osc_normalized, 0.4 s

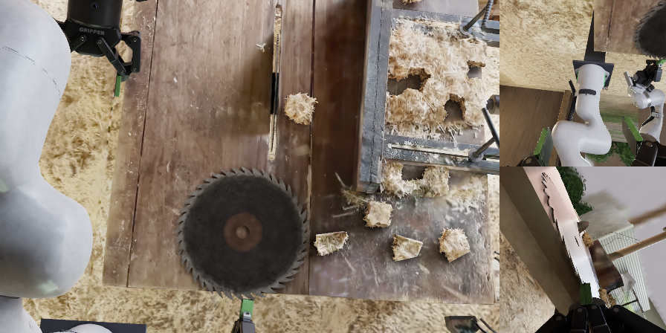R 125 1 2, 100 -8 0, -2 -26 97, 1. L 418 267 362, -68 19 -71, 1 -96 -27, 87. Camera 66 -9 1215, 28 2 -96, 6 -100 0

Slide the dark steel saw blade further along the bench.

[0.031, 0.003, -0.001, 0.000, 0.000, 0.000, 0.99, 0.000, 0.000, 0.000, 0.000, 0.000, 0.000, -1.00]
